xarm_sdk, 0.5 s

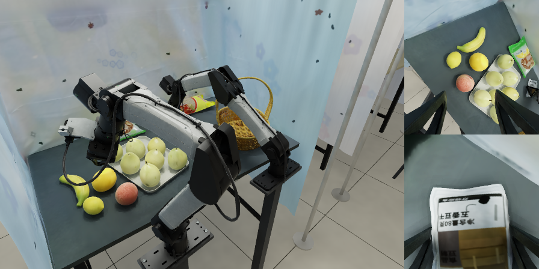R 585 -120 14, 41 26 -88, 53 -85 0, 97. L 231 299 260, 52 15 -84, 73 -59 35, 65. Camera -384 459 719, 62 -53 -58, -65 -76 -1
right.set_servo_cartesian([585.2, -120.2, 14.2, -179.8, -28.8, 32.0])
right.set_gripper_position(842)
left.set_servo_cartesian([230.8, 299.4, 260.5, 157.5, -24.6, 61.2])
left.set_gripper_position(559)

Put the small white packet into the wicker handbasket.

right.set_servo_cartesian([587.7, -119.4, 14.4, -180.3, -28.9, 32.1])
right.set_gripper_position(847)
left.set_servo_cartesian([230.7, 299.5, 260.4, 157.6, -24.6, 61.2])
left.set_gripper_position(554)
